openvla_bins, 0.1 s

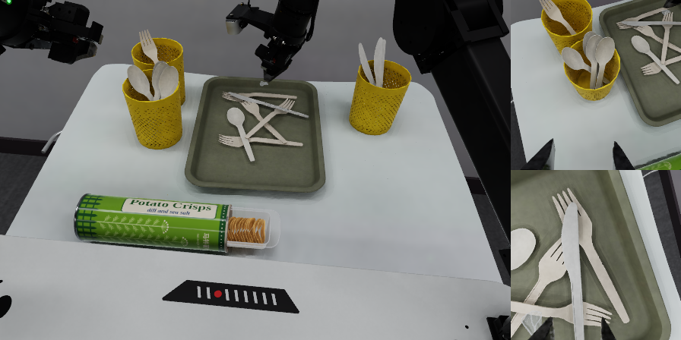R 31 -179 753, -25 56 79, 40 -68 61, 29. L -214 -148 485, 23 4 97, 93 30 -23, 35. Camera 507, 3 -68 -73

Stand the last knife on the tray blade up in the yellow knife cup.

127 128 128 127 127 128 89 128 128 128 128 128 128 104
